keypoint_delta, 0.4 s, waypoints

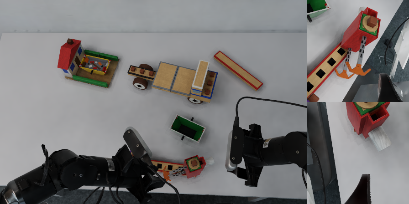R 167 712 164, -41 90 13, 20 -5 98, 64. L -29 660 109, 71 71 4, 45 -40 -80, 32. Camera 849, -5 91 41, 100 6 0

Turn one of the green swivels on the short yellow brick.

R532495469487498583568483552 L534501509471532504475515503
